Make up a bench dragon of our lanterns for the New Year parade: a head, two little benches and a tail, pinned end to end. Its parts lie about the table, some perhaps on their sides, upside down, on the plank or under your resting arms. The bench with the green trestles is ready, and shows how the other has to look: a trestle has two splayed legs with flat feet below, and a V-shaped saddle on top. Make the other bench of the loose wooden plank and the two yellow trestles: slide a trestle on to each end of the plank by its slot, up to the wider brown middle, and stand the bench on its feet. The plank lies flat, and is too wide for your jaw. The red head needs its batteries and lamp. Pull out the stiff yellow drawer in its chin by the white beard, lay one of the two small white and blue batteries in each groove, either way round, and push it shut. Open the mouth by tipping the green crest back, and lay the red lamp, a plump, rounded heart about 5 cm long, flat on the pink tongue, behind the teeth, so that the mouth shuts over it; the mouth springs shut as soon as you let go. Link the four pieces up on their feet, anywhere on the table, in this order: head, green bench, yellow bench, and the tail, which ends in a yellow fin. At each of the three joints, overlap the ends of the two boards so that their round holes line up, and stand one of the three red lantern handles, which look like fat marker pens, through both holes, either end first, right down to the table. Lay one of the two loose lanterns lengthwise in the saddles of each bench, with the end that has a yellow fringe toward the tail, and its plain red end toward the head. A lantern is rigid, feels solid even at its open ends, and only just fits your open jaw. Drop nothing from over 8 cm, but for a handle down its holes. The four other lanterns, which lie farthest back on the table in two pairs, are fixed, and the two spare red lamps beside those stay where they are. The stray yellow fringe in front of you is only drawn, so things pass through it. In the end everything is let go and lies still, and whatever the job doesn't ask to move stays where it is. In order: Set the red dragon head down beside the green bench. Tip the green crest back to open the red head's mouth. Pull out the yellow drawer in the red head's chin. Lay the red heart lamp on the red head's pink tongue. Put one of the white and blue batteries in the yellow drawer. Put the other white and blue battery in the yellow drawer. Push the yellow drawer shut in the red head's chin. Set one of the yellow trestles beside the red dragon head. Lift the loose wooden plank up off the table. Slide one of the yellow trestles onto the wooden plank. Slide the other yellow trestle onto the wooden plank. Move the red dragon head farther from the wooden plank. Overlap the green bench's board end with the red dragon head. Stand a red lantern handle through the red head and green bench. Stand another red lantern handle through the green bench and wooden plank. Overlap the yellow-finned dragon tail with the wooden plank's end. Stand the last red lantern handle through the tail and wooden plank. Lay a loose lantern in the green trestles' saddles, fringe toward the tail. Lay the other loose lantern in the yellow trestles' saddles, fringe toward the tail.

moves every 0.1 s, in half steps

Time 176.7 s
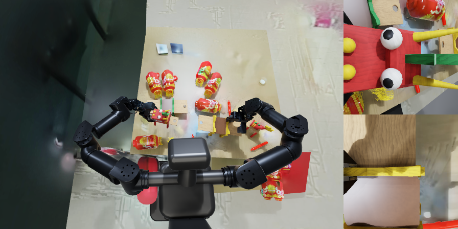C571 R605795338470595504405470512012e638688282 L474777342562577485476500403076e398705281

L281568484497464505490e450490413
L303552473499470506490e461484423
L368530474499480506490e476488451
L445512486498492502490e491494479
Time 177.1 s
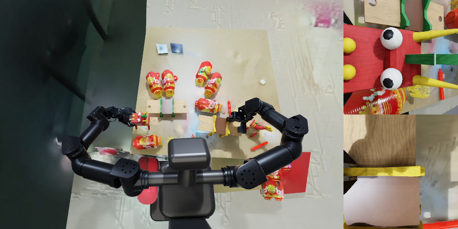C571 R605795338470595504405470512012e638688282 L435787338561579497496499400076e390703266

L491502497
hold
hold
hold
L500528500
